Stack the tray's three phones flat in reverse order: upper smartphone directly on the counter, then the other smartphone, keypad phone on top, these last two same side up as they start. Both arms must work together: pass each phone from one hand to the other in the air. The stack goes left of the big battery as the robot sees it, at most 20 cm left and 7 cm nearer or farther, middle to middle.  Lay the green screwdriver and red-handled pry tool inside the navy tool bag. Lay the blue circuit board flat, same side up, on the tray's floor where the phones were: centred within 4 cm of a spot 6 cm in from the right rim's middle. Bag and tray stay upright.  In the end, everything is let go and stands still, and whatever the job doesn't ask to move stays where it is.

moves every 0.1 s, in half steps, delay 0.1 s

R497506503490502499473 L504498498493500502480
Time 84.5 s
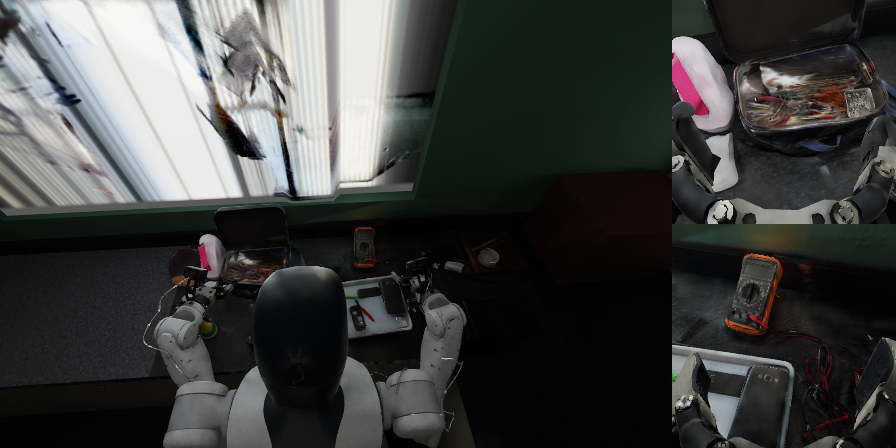C549 R564732409475524594596494527121e563765287 L392737398522529593597499477120e410762283

R493510507480504496473 L508496497483500504480
R485510514468504493481 L517486496475502507487
R483514517460506491495 L521484495471502509500
R481514518457508488500e581454577 L526478491462502512500e395460549
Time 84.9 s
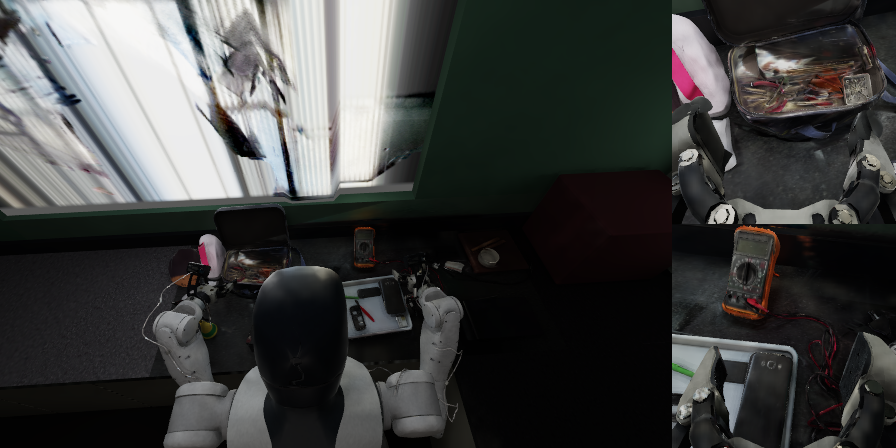C549 R563737410480542588597497523097e568762294 L393737396521544588598498478101e402759287

R481516521454508489500e590438583 L531478490454502513500e298398526
R483520519452506487500 L529478488451502518500
R483518519452506487500 L520490486446502522500e298284537
R494524516451508483500e625322571 L518488486447502520500e364272556
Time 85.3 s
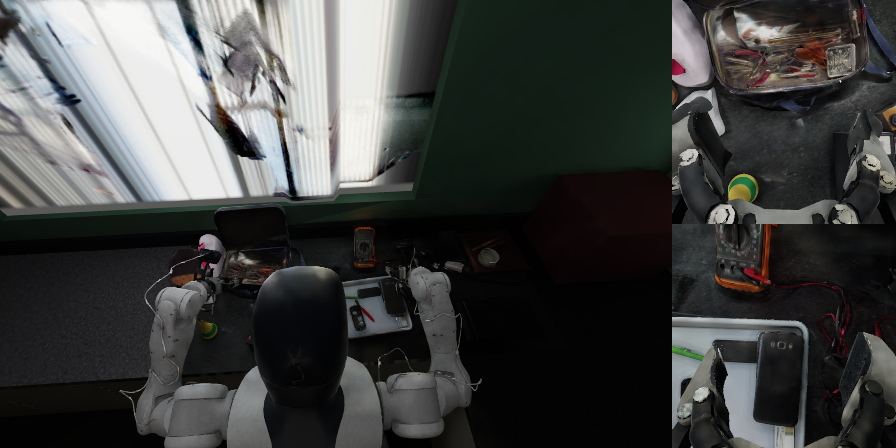C549 R558743413487571569598500518097e586747310 L401733393519571568597496477101e371738295

R500528516451508483500 L509484490450498520500
R502526515452510484500 L511480491451498518500
R499524513452510484500e501356584 L515476489447498517500e504300573
R503536503452510484500e487370572 L505476488450496517500e518308561
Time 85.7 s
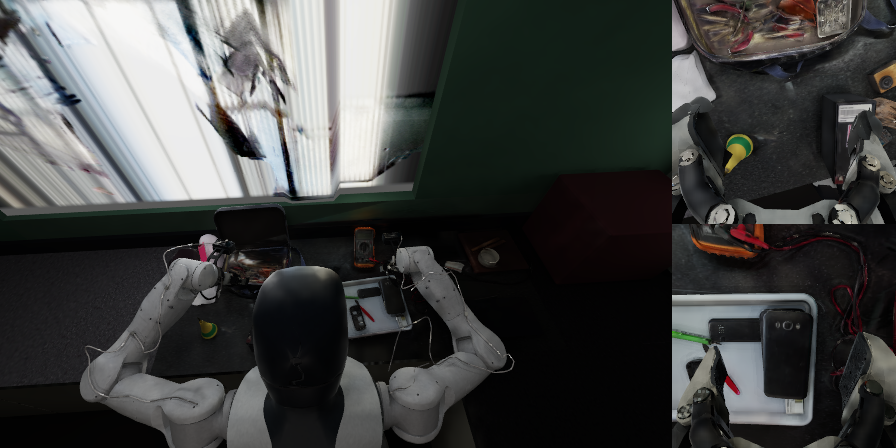C549 R555751415496591541599498515097e600718324 L407732390513590542597497475101e356703306

R508548494454512483500e473392564 L494474489454492518500e528320549
R513554482468508485500e481436537 L485472492463490518500e533344538
R514548478485502490500 L480472496470490516500e534370528
R507530483496500496500 L479476503485492511500e522420511
